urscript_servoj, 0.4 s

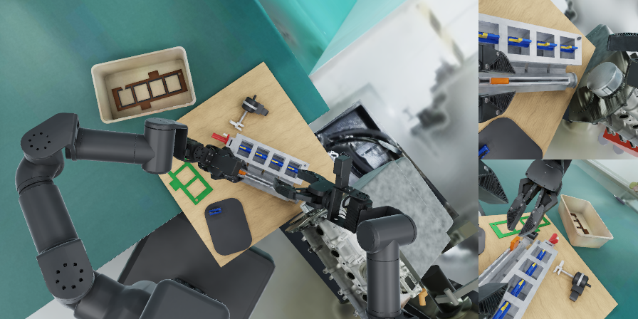R joints -49 -47 45 -93 -87 70 19, 433 -67 231, -3 79 -61, 57 -49 -66, 100. L joints -68 55 -90 -118 47 38 -24, 378 44 159, 7 -62 -78, -99 -11 0, 25. Camera 356 33 1532, 4 3 -100, 50 -87 0
servoj([-0.8594, -0.8198, 0.7841, -1.6268, -1.5213, 1.2271, 0.3386]) # right
rq_move(20) # right
servoj([-1.1950, 0.9635, -1.5722, -2.0602, 0.8189, 0.6634, -0.4110]) # left
rq_move(197) # left

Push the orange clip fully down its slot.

servoj([-0.6055, -0.9052, 0.6380, -1.6965, -1.8237, 1.0447, 0.1725]) # right
rq_move(19) # right
servoj([-1.1945, 0.9636, -1.5722, -2.0578, 0.8171, 0.6634, -0.4110]) # left
rq_move(198) # left
